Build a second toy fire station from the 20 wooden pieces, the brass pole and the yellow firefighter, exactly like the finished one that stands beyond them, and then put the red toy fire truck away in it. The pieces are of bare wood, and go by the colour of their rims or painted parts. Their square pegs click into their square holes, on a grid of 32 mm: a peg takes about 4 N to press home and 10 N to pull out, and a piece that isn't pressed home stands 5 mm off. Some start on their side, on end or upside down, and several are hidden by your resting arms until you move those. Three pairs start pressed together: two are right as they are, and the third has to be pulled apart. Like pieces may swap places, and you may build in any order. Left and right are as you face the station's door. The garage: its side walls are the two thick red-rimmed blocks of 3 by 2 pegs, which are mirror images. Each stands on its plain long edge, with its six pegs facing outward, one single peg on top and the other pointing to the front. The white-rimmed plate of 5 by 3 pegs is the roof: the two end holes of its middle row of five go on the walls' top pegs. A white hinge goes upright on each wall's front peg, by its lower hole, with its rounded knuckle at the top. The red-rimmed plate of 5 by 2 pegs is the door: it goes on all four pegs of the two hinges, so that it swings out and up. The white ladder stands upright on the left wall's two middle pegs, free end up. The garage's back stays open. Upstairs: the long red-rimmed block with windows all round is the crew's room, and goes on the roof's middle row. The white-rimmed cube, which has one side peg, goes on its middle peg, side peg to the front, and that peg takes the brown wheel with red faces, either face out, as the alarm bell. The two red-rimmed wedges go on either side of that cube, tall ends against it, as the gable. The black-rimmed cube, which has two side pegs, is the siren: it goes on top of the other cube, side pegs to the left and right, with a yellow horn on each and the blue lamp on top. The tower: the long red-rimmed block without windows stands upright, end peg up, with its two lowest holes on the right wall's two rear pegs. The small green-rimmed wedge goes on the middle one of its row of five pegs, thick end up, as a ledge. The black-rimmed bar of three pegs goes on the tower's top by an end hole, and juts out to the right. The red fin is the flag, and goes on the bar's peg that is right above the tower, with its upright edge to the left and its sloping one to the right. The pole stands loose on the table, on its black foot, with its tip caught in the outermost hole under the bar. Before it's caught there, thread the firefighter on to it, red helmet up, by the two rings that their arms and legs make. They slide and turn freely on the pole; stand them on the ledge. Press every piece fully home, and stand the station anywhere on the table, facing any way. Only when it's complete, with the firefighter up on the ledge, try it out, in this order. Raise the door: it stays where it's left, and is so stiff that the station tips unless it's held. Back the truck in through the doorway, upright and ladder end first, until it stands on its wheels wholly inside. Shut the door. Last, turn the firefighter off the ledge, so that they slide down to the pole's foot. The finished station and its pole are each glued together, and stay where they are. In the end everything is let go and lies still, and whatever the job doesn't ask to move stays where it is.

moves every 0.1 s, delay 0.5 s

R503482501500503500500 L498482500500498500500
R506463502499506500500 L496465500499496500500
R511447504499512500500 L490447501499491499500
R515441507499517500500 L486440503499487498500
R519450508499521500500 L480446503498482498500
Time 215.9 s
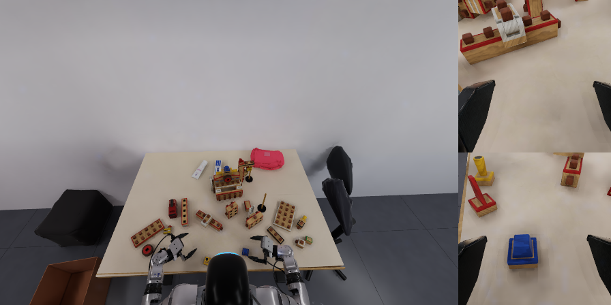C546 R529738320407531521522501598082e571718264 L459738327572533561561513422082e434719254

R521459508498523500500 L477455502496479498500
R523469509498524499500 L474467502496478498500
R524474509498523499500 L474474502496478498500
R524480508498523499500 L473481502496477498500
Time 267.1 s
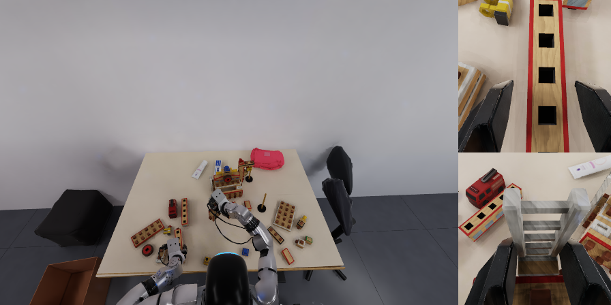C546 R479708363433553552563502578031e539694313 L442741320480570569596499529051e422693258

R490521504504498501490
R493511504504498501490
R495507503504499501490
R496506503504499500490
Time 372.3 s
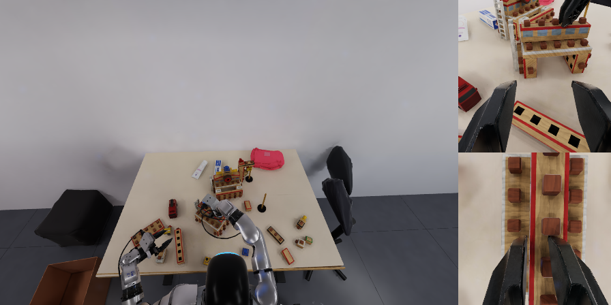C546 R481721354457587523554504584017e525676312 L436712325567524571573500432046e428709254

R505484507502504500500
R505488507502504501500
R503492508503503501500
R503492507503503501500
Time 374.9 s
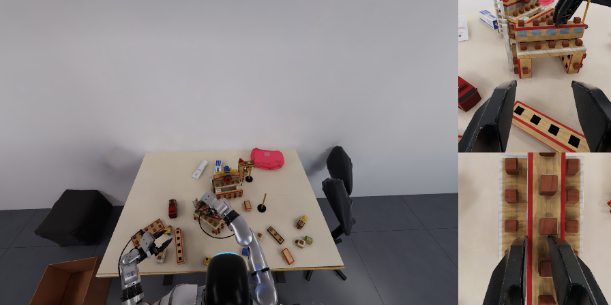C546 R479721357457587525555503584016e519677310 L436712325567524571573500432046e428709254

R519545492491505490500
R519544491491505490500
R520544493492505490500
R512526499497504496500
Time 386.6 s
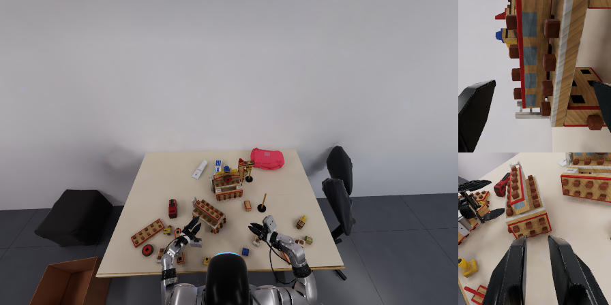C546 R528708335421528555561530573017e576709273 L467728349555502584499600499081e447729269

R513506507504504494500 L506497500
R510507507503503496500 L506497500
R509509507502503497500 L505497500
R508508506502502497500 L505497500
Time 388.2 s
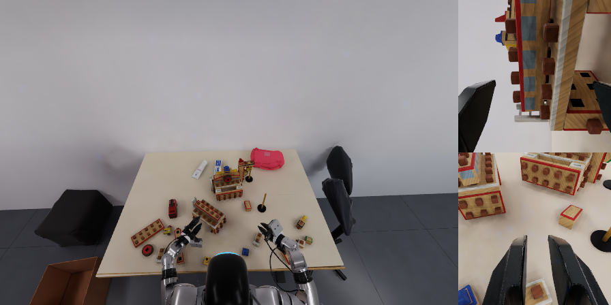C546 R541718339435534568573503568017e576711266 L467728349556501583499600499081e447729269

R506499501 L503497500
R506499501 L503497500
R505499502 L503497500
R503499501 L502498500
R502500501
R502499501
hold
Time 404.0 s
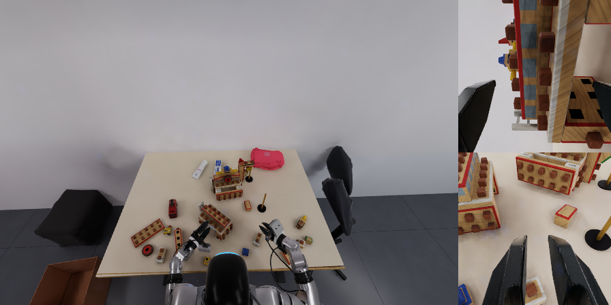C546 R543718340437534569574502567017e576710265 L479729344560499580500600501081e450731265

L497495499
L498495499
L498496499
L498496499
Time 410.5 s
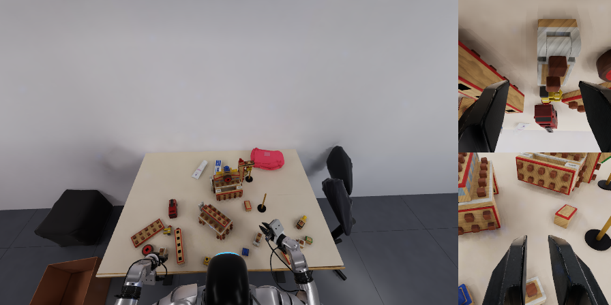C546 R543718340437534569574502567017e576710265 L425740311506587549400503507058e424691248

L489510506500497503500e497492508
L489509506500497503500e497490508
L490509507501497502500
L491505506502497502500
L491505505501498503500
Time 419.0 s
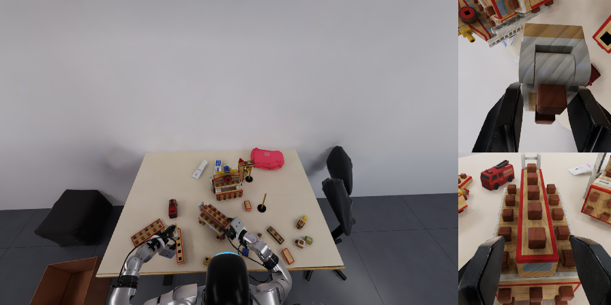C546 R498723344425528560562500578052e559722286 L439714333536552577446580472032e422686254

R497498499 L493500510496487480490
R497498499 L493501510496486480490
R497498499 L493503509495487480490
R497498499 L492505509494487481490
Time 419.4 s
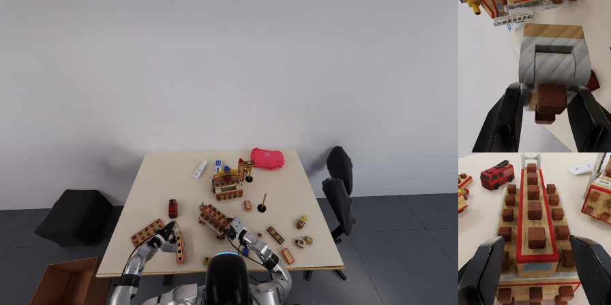C546 R498723344425528560562500578052e559722286 L439712337536544582473589464032e422686255

R497498499 L494506508494488481490e499506505
R498499499 L494508507493488481490e500508505
R497498499 L495511506492488481490
R498499499 L496514504490489481490
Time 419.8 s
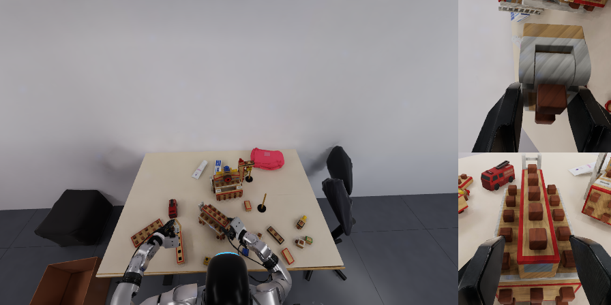C546 R498723344425527560562500578052e559722286 L439713339534540585501590457032e422687257

R498499499 L498514504490490481490
R499499499 L500514503489491481490
L502516503488491481490
R499499499 L503517502488492482490
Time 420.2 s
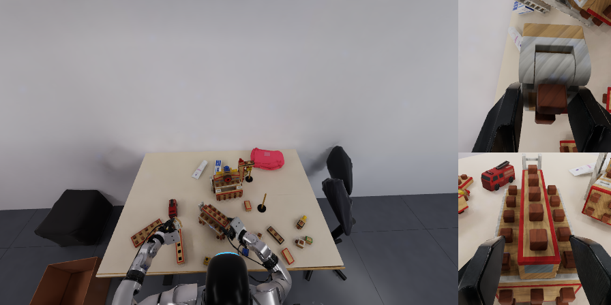C546 R497722344425527560562500578052e559722286 L439716342534539586528583452032e422688259

L505519501488493482490
L507520501487494482490
L509520501487494482490
L511520500486495482490
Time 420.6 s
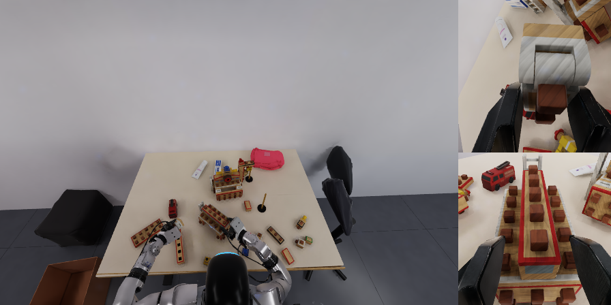C546 R497722343425527560562500578052e559722286 L441721343535541584551567446032e422691261

L513521500486496482490
L515521501486496482490
L516522503487497485490
L515521504489498488490
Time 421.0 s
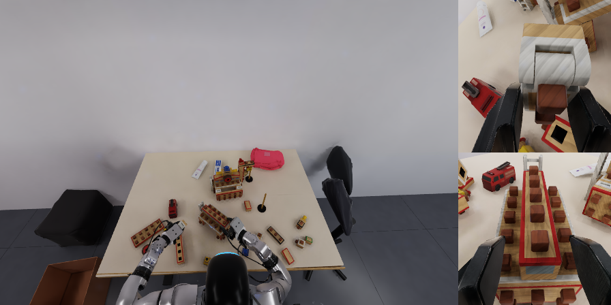C546 R497722343424527560562500579052e559722286 L445728343540544580568544442032e422695264

L512518505491498491490
L506513504494498495490
L504509506496499498490
L503505509
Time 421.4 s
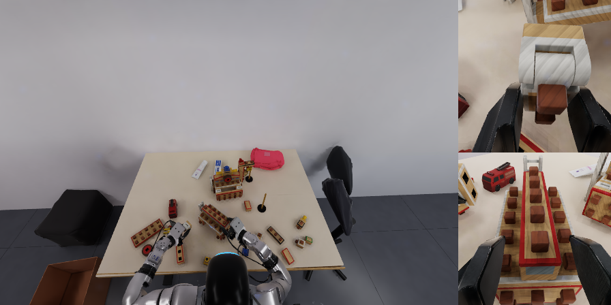C546 R497722343424527560562500579052e559722286 L452735343548546574578516439032e423701267

L502504510500499500490
L500504508
L500503508
L500501509501499501490
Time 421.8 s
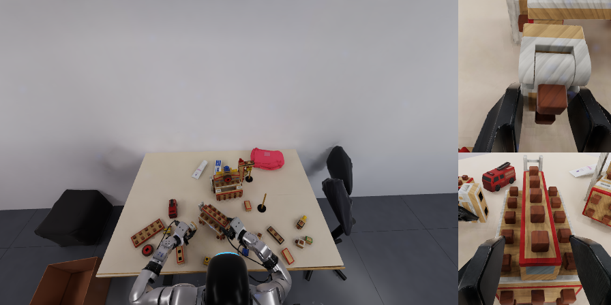C546 R497722343424527560562500579052e559722286 L457741344553548570579500439032e426707270

L500501510
L498501509
L496500506
L495498505
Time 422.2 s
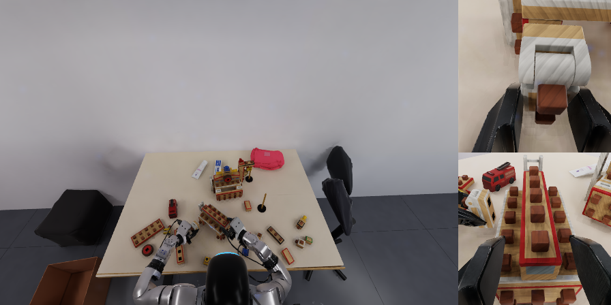C546 R497722343424527560562500579052e559722286 L460743345555548569579497439032e427709272

L495497504
L495497504
L495497505
L495497505
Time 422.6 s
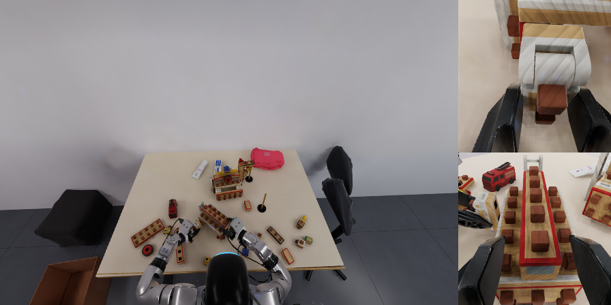C546 R497722343424527560562500579052e559722286 L462745347555548568579496439032e428710274

L495497505
L496496505
L496496505
L497497504
L497497503
L497497503
L497497503
L497497503
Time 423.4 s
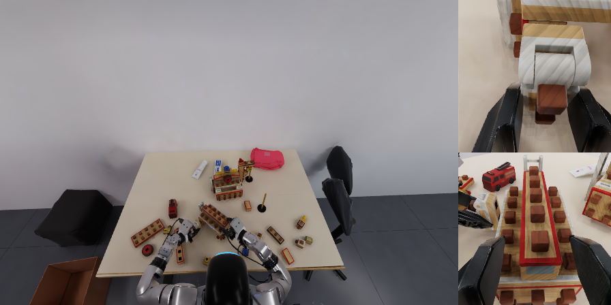C546 R497722343424527560562500579052e559722286 L461745347555548568579496439032e428710275

L497497503
L497497503
L498498502
L499499502
L499499501
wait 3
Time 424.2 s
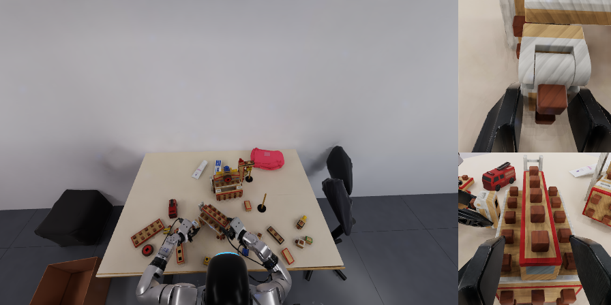C546 R497722343424527560562500579052e559722286 L461744348554548569580497440032e428710275

R494502505 L500499501
R489503509 L501499501500500499490
R489504511
R492505510
R493504508500500500500 L501500501
R493503507
R494502507 L501500501
R496501505
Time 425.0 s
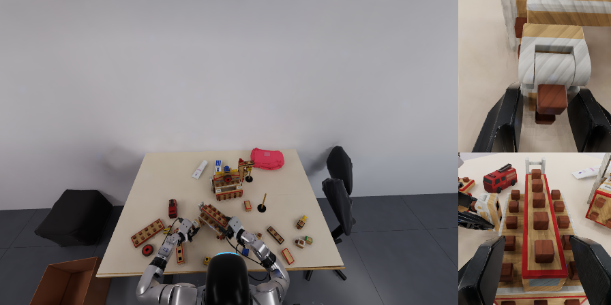C546 R494722345424526559561500579052e557722288 L461744348554548569580498440032e428710275

R496501505
R495501505 L502501500
R495500505
R497500504
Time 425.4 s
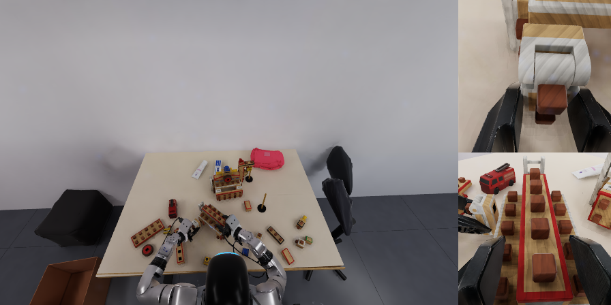C546 R492724347424526559562500579052e555723290 L461744349554548570580497440032e428711275

R499500502
hold
R499498501
hold
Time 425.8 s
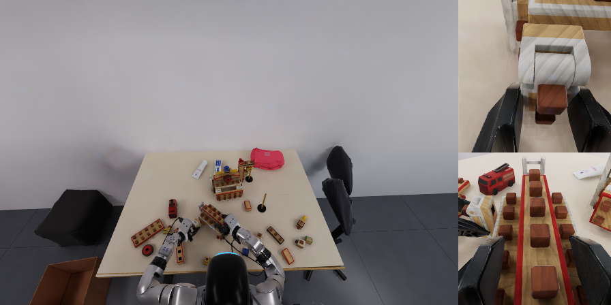C546 R490724349424526559562500579052e553722291 L461744349554547570580497440032e428711275

hold
L501500501
L501499502501499500490
L502499502
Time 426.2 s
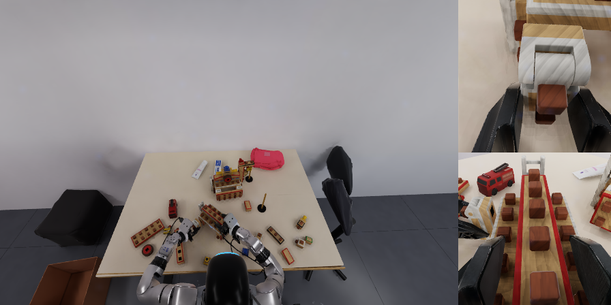C546 R490725349424527559562500579052e553722291 L461744349554548569580497440032e428711275

L502499503
L503499503
L503499503
L502499502
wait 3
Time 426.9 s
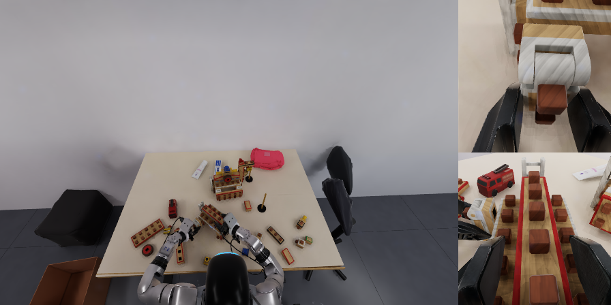C546 R490724350424526560562500579052e552722292 L462744349553547570580497441032e429711276

R501500500500499500460
R500500500500499500460
R501500500501500500461
R501500500501500500469
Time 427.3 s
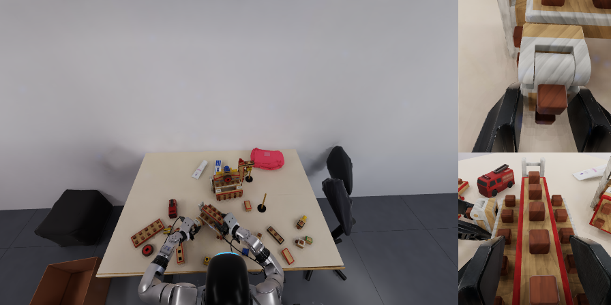C546 R490724350424526560562500579052e552722292 L463744350553548570581497441032e429711276

R501500500501500500469
R501500500500500500469
R498500497500499501490 L502497502
R496500495499497502490 L505496504501501499490
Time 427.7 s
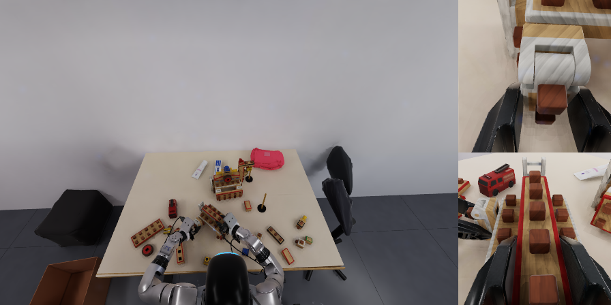C546 R490724350424526559561500579031e553722292 L463744350553548570581498441032e429711276

R493500493498496502490 L507495506
R491500490498495503490 L508494507503502498490
R491500490498495502490 L507494505502502498490
R492500491498495502490 L505494504502501498490
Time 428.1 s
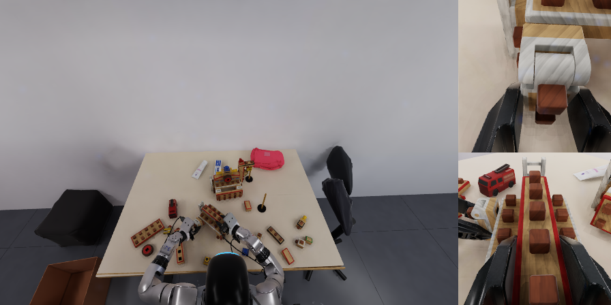C546 R489724350424526559561500579031e553722292 L463744350553548570581498441032e429711276

R492500491498495502490 L504494503
R494500493498496502490 L503496502
R496500495499497501490 L502497501501500499490
R498500497499498501490 L500499500
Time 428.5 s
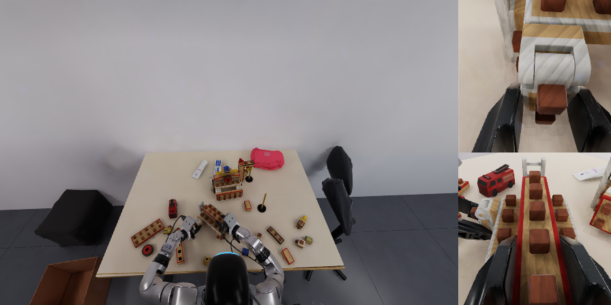C546 R490724350424526559561500579031e553722292 L464744352553548570580498440032e430712278

R498500497 L500499500500500500490
R499500498500499500490 L499500499
R501500500 L498501497
L498501498
L498500498
L498500499
L499500499
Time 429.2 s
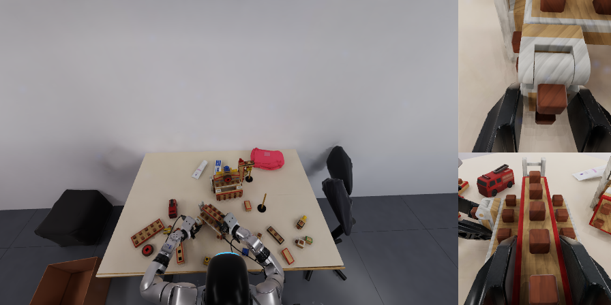C546 R490724350424526559561500579031e553722292 L464744352553548570580498440032e430712278

L499501499
L498501499
L499501499
L498500499
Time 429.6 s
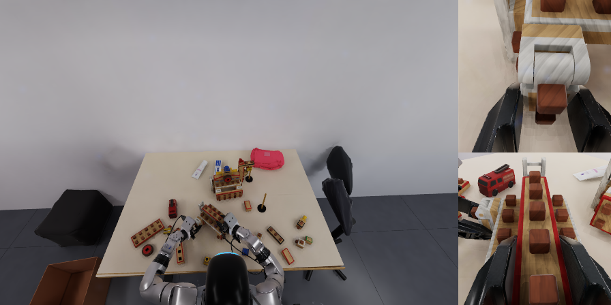C546 R490724350423526559561500579031e553722292 L464744352553547570580498440032e430712278

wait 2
L498501499
L498501499
L498501499
R500500499500501500523 L498500499499500500521
R500500499500501500523 L499500499499500500521
R499500500500501500519 L498501499499499501518
L498501500
L498501500
L497501500
L497501500
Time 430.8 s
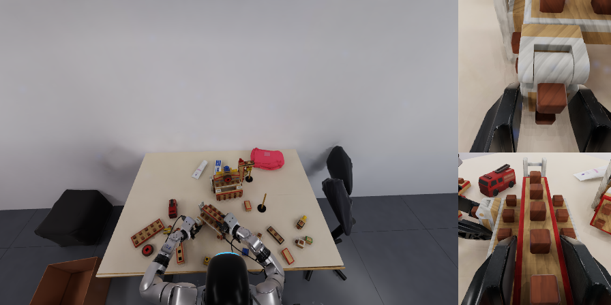C546 R490724350423526558561500580034e553722292 L464744351554547570580498440034e430712278

R503499497 L495499497
R506498495 L493497494
R510496491 L491495490
R513495490 L490493488
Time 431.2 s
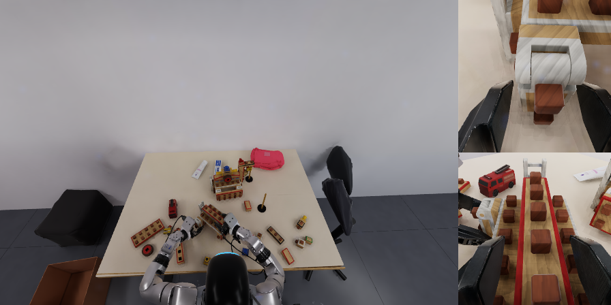C546 R490724350423526559561500579053e553722291 L464744351554548569579498439052e430712278

R515493488 L489490486
R516492487 L488488486
R524488488499502501500 L494477485
R532485489498505502500 L499468484
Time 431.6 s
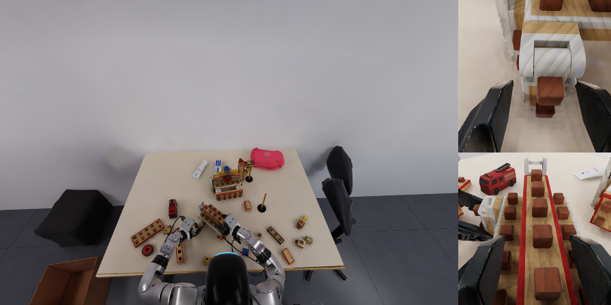C546 R490724349423526559561500579053e554722291 L463743350554548569580499439052e429711277

R527486493498505502500 L502472487
R529491498498507503500 L514478489499498499500
R535495503497510503500 L523480490500497499500
R542498505496513503500 L530481487499497500500
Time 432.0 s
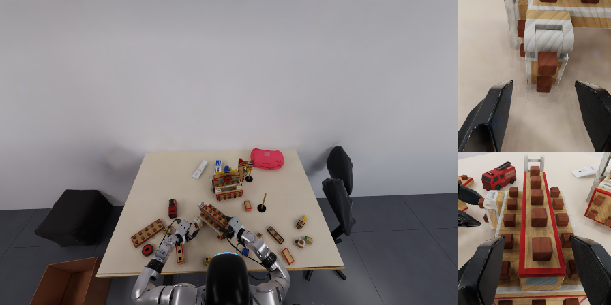C546 R496723345424527559561500579053e558722287 L459741345553549569580499440052e426707272

R543498505496514502500 L533487487498497500500
R544500505496515502500 L536492487497498500500
R544502505496514501500 L537497487497498500500
R545501504496514501500 L538504485495498501505
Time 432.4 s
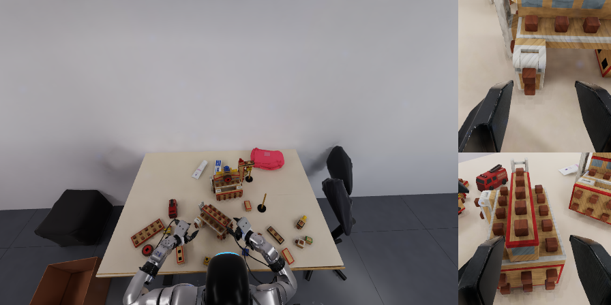C546 R507719343428527564567504574053e564720282 L461730341553547570580499440052e423701268

R546502503496515501500 L538506486496498502505
R546502501497515501500 L538509486495498502500
R546501500498515500500 L538512485495498502500
R547500499498515498500 L537512486495498503500
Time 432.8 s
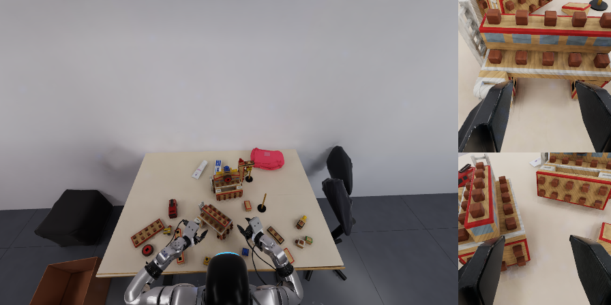C546 R521720344438529573578510562053e568719275 L474723338551545573582500442052e424702272

R546498498498515498500 L536512486495498503500
R547496496498515498500 L537513486496499504500
R547495494499515497500 L537513486496499504500
R547493493499515497500 L536513489497498504500
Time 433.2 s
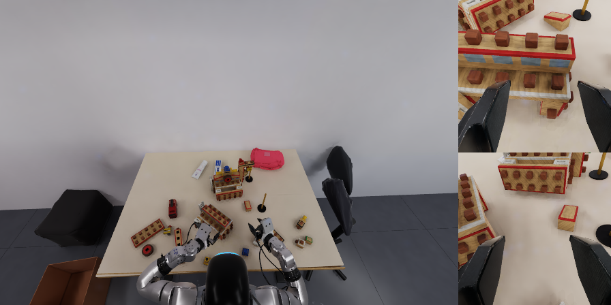C546 R536721345451533581587513547053e571718270 L488721335550545574583499444056e429708281

R531495496499510498500 L522511492497499503500
R530493495500510497500 L522512493498498504500
R534492492500511496500 L527511494500498504500
R541490489499513494500 L537510493500498503500
